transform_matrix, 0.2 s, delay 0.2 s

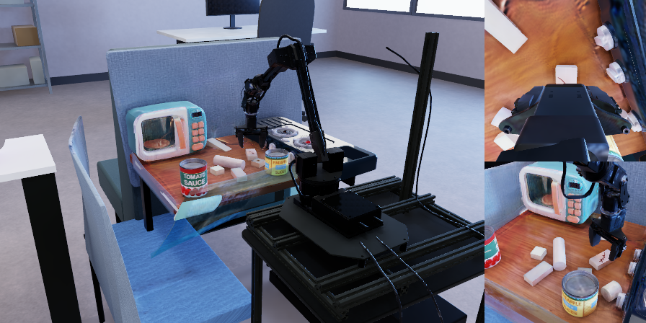R 380 -51 43, 2 0 -100, -40 -92 -1, 50. Camera -681 590 503, 80 -46 -39, -50 -87 0
matrix: 0.916 -0.402 0.019 0.380 -0.402 -0.916 0.001 -0.051 0.017 -0.009 -1.000 0.043; gripper: 0.050

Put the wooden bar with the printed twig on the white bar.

matrix: 0.917 -0.398 0.001 0.379 -0.398 -0.917 0.006 -0.052 -0.001 -0.006 -1.000 0.027
